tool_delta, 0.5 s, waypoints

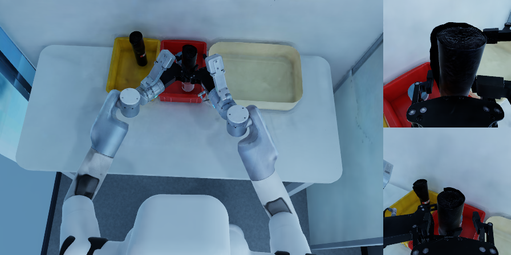R 22 909 562, -45 21 87, 89 0 46, 70. L -2 965 598, 68 21 70, 71 0 -70, 54. Camera 1163, 1 94 35, 100 -1 0

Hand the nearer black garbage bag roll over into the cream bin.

R501499541500500500500 L500500500500500500459
